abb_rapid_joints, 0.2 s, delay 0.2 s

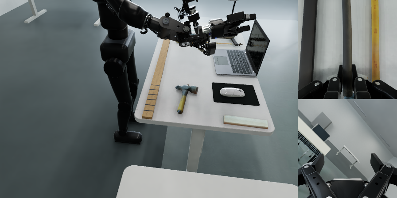R joints 47 -23 54 31 7 27 12, 657 -355 372, 97 13 18, -4 -68 73, 88. L joints -54 14 -15 -35 -100 34 -10, 481 277 33, 37 -8 -92, 1 -100 9, 16. Camera 434 -1277 703, -16 76 -63, 98 19 -2
T_ROB_R: MoveAbsJ [46.9,-23.3,53.7,31.4,6.7,27.2,11.8], vmax, fine, tool0;
T_ROB_R: g_MoveTo 88.0;
T_ROB_L: MoveAbsJ [-53.7,13.5,-14.8,-34.8,-100.4,33.7,-9.7], vmax, fine, tool0;
T_ROB_L: g_MoveTo 16.4;

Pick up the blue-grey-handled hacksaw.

T_ROB_R: MoveAbsJ [42.9,-29.7,49.9,39.8,1.2,30.5,10.1], vmax, fine, tool0;
T_ROB_R: g_MoveTo 67.8;
T_ROB_L: MoveAbsJ [-54.4,21.4,-17.9,-49.0,-104.7,36.1,-17.6], vmax, fine, tool0;
T_ROB_L: g_MoveTo 0.0;
